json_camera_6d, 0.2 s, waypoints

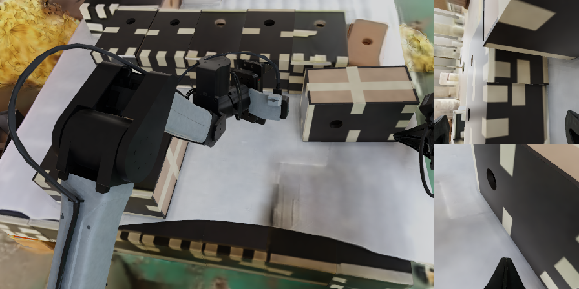R 374 -15 671, -65 -12 75, 56 -73 38, 0. L 117 -134 740, 73 -38 56, 7 86 50, 88. Camera 659, -11 -58 -81
{"right": {"position": [0.374, -0.015, 0.671], "rotation": [-0.503, -0.670, -0.546, 0.565, -0.733, 0.378], "gripper": 0.000}, "left": {"position": [0.117, -0.134, 0.740], "rotation": [0.676, 0.329, -0.659, 0.069, 0.862, 0.501], "gripper": 0.088}}

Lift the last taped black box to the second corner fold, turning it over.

{"right": {"position": [0.435, -0.034, 0.680], "rotation": [-0.358, -0.744, -0.564, 0.676, -0.623, 0.393], "gripper": 0.000}, "left": {"position": [0.145, -0.093, 0.764], "rotation": [0.700, 0.268, -0.662, 0.055, 0.904, 0.424], "gripper": 0.089}}
